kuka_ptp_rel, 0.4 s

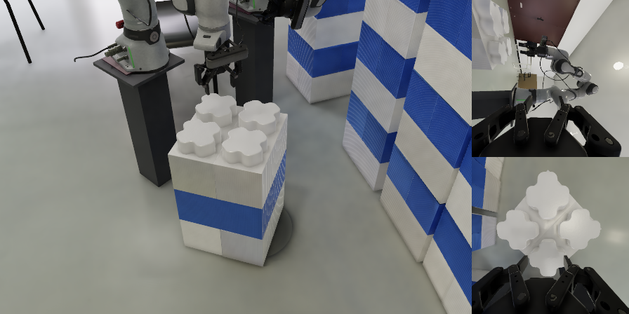R joints 8 0 -6 -166 3 167 19, 346 -294 587, 1 1 -100, -36 -93 -1, 82. L joints 2 46 8 -155 -72 71 108, 179 74 682, -3 -95 32, 8 31 95, 64. Camera 1208 -1091 1353, -53 52 -67, 72 69 -4

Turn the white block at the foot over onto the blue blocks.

R: PTP_REL {A1 0.01, A2 0.05, A3 -0.02, A4 0.02, A5 0.00, A6 0.02, A7 -0.02}
R: GRIP(81.5)
L: GRIP(64.3)
